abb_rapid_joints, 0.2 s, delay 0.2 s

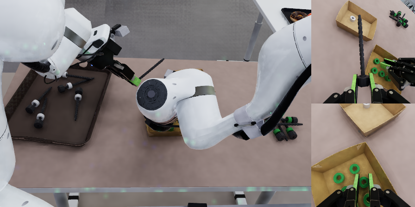R joints 58 21 2 -113 -53 126 120, 425 48 19, 56 -26 -79, -42 -91 0, 21. L joints -26 4 17 -129 -63 124 86, 514 169 97, 0 -74 -67, -78 -42 46, 25. Camera -256 197 709, 73 -10 -67, -7 -99 8
T_ROB_R: MoveAbsJ [57.9,21.2,2.2,-113.0,-52.6,125.9,120.5], vmax, fine, tool0;
T_ROB_R: g_MoveTo 21.3;
T_ROB_L: MoveAbsJ [-26.2,4.4,16.7,-129.4,-62.9,123.5,85.7], vmax, fine, tool0;
T_ROB_L: g_MoveTo 25.3;

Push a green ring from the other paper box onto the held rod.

T_ROB_R: MoveAbsJ [57.5,18.8,2.4,-113.0,-50.7,125.1,117.9], vmax, fine, tool0;
T_ROB_R: g_MoveTo 0.0;
T_ROB_L: g_MoveTo 0.0;
